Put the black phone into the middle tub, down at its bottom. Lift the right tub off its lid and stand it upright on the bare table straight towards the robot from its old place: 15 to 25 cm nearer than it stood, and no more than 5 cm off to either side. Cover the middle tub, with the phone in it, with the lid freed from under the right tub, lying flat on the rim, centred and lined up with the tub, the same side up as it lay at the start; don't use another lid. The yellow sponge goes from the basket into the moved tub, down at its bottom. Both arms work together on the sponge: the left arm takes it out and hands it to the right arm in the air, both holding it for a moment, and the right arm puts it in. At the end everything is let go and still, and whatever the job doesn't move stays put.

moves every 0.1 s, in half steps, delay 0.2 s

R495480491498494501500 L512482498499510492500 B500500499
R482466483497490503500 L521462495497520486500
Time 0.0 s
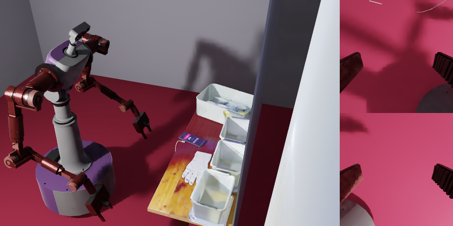C534 R402907580538592488471499404092e288814611 L454906773542589485468499405092e341810816 E500537

R473426463493480504500 L544428498497536473500
R460392450488468508500 L559400495495550461500
R455378443485466507500 L568386494493558456500
R455376441487466506500 L574378494495562453500
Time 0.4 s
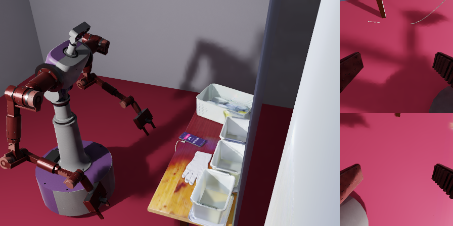C534 R400894575538592488484494401092e283812605 L463894772552581473450503414092e345805829 E500537

R454374439487464506500 L575376498495564453500
R455370437485464507500 L577374497495564453500
R456370439485464507500 L576376500497562453500
R457372441487466506500 L575378498497560453500
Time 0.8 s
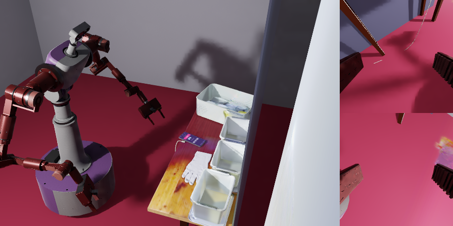C534 R392865563538592489512484402092e273802585 L479867770557558442420523445092e367786862 E500537

R456374439488466508500 L573380486501540470500
R458374438486466509500 L571378466506522485500
R458370438485466507500 L557380438510490511500
R456368439487464506500 L547386421515464531500
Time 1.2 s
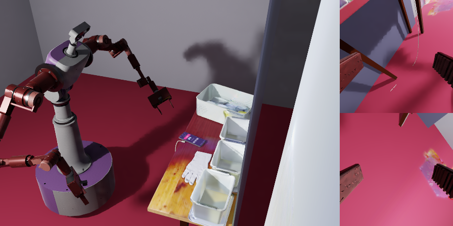C534 R384837551537593490539475411093e267788566 L494841767546544423414544474092e402758876 E500537

R459370440487464506500 L543388414517460537500
R459372442487466506500 L541390415517458539500
R458370443485466507500 L541382408518456540500
R459366440485466507500 L536384401516456541500
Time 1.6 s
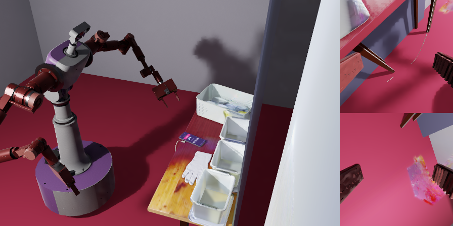C534 R376808538536593490563468429093e264769551 L505818752550564441414527456092e419747870 E500537

R486390446495486504500 L536384399516456541500
R514414453504506501500 L537384401518458542500
R557448462516534499500 L534392406518460540500
R593476469524562496500 L529398412515462537500
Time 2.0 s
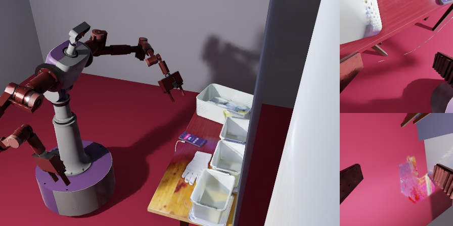C534 R371782526535593490574466442093e265751542 L513795734541585468430507429092e448743842 E500537

R605486466526572495500 L518428435511474526500
R612488468528574495500 L510454456508484516500
R612496470530574496500 L503480478505492509500
R611500472530572494500 L497496492
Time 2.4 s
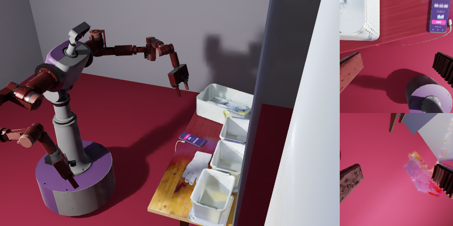C534 R391776520536593492536478409093e273711533 L519776718525596485449499414092e463729809 E500537

R610498475528570495500 L496502499
R608498476528570495500
R579500484520548497500 L498504501
R547502490513528500500 L497504499
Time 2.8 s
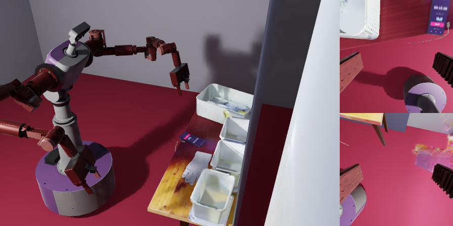C534 R415774514538592493479501402093e297689531 L520774716523596486452499412092e464726804 E500536

R521502495506514500500
R504502499
hold
hold
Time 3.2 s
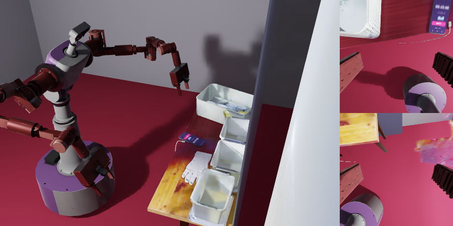C534 R425774512538592494461510408093e309685531 L520774717523596486452499412092e463726804 E500536

B505501500
B510502500
B515503500
B518504501
B519504501
B519505501
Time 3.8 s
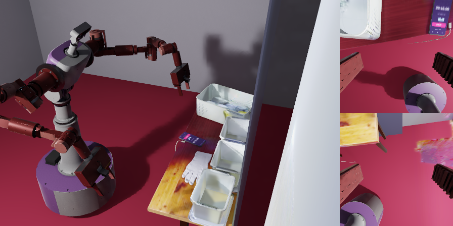C534 R427774512538592494461510408093e311685531 L522774717523596487452499412092e465726804 E500536

B519505501
B519505501
B519505501
B519505501
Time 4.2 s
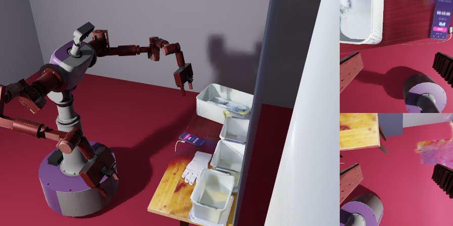C534 R432774511538592494461510408093e316685530 L526774716523596487452499412092e470726803 E500536

B519505501
B519505501
B519505501
B519505501
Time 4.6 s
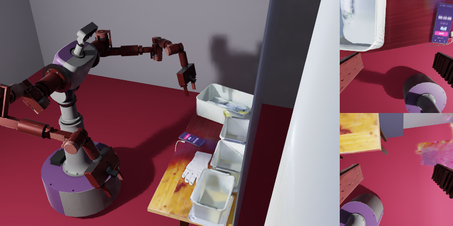C534 R437774510538592494461510408093e321685529 L531774715523596487452499412092e475726803 E500536

B519505501
B519505501
B519505501
B519505502
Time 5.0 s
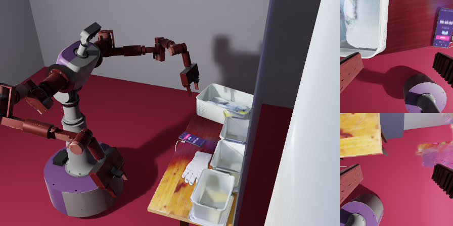C534 R442774510538592494462510408093e326685529 L536774715523596487452499412092e479726802 E500536

B519505502
B520505501
B520505501
B520505501
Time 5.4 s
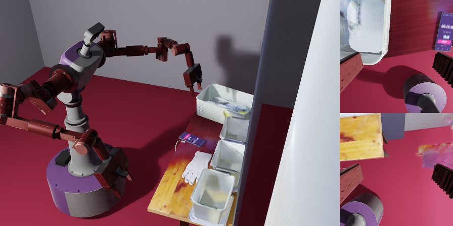C534 R448774509538592494462510408093e331685528 L541774715523596487452499412092e484726802 E500536

B519505501
B519505501
B519505502
B519505502
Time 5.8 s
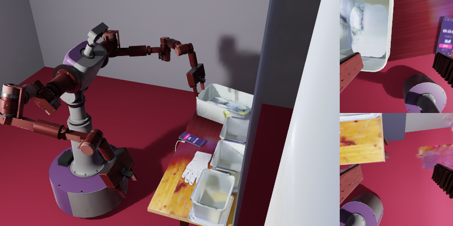C534 R453774509538592494462510408093e336685527 L546774715523596487453499412092e489726802 E500536

B519505501
B519506501
B519506501
B519505501
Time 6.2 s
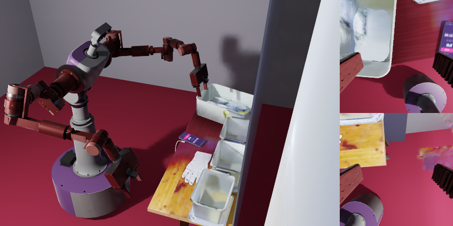C534 R458774509538592494462510408093e342685527 L551774715523596487453499412092e494726801 E500536

B519505502
B519505502
B519505502
B520505501
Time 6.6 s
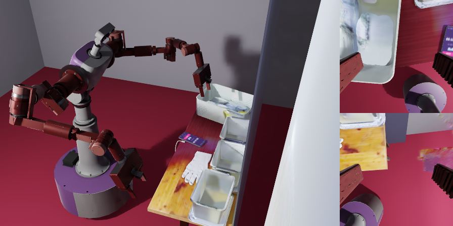C534 R463774508538592494462510408093e347685526 L556774715523596487453499412092e498726801 E500536

B520505501
B520505501
B519505501
B519505501
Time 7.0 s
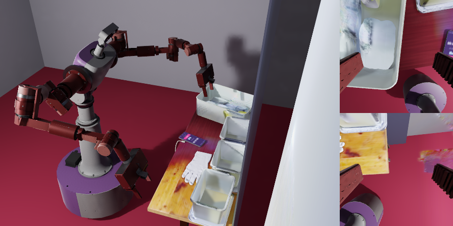C534 R469774508538592494463510408093e352685526 L560774714523596487453499412092e503726801 E500536

B519505501
B519505502
B519505502
B519505502
